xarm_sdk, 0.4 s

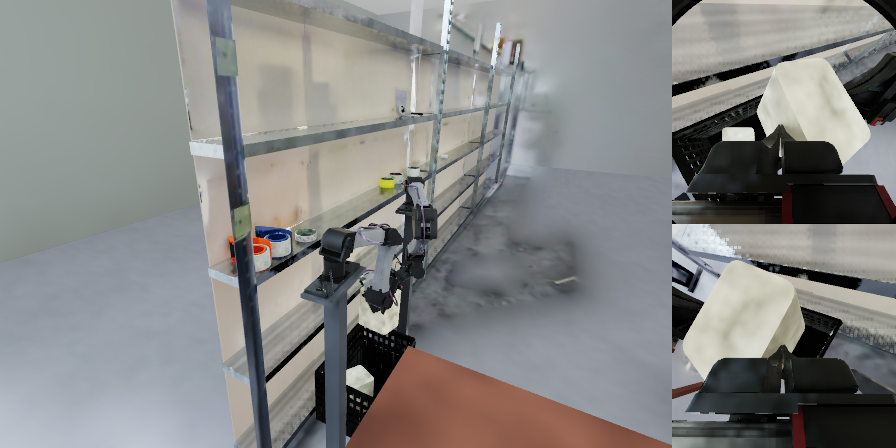R 23 -159 -345, 71 50 -50, 37 -86 -34, 0. L 39 -29 -335, 63 -65 -43, -57 -76 32, 0. Camera -417 1185 522, 43 -83 -35, -89 -46 0
right.set_servo_cartesian([22.6, -159.0, -345.5, -145.7, -52.8, -5.1])
right.set_gripper_position(0)
left.set_servo_cartesian([38.8, -28.9, -334.9, 143.1, -57.5, -4.5])
left.set_gripper_position(0)

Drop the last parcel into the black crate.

right.set_servo_cartesian([20.7, -132.6, -350.9, -134.3, -51.0, -16.2])
left.set_servo_cartesian([30.1, -66.7, -337.0, 133.0, -54.3, 2.6])
